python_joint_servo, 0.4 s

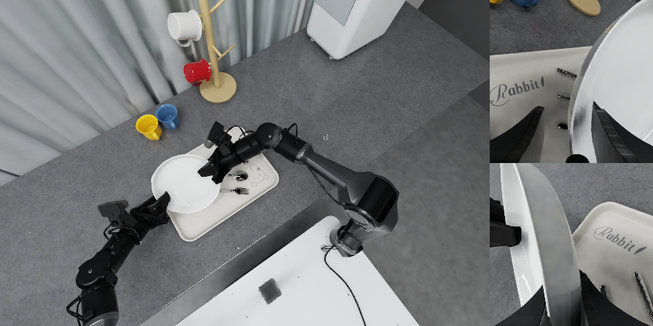R joints 19 99 -87 57 54 -37, 393 -24 156, 29 80 -52, 63 -57 -53, 13. L joints -4 90 -65 -76 46 59, 394 120 140, 51 -71 -48, -50 -70 51, 38. Camera 155 -4 760, 29 -20 -93, -56 -83 0
right.servo_j([0.337, 1.732, -1.511, 0.997, 0.947, -0.649])
right.gripper.move(0.013)
left.servo_j([-0.071, 1.578, -1.131, -1.320, 0.798, 1.030])
left.gripper.move(0.038)

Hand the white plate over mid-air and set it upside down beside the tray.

right.servo_j([0.345, 1.659, -1.467, 0.952, 0.864, -0.690])
right.gripper.move(0.000)
left.servo_j([0.065, 1.475, -1.114, -1.234, 0.951, 0.971])
